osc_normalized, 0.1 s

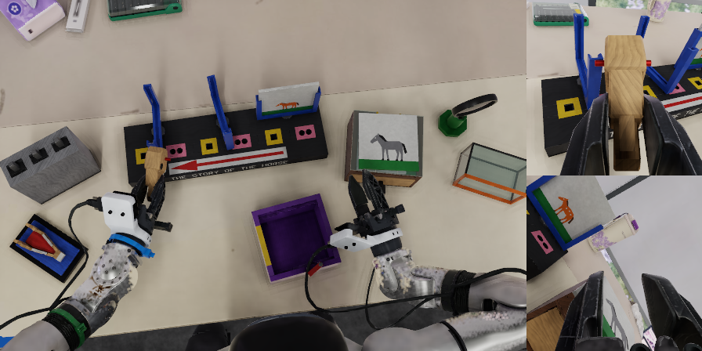R 288 -165 124, 97 23 5, 7 -48 87, 28. L 323 171 119, 91 -34 -24, -30 -94 17, 21. Camera 70 17 958, 28 -3 -96, -11 -99 0

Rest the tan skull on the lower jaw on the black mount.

[-0.013, -0.055, -0.030, 0.084, 0.029, -0.062, 0.33, -0.017, 0.072, -0.021, 0.008, 0.013, 0.106, 1.00]
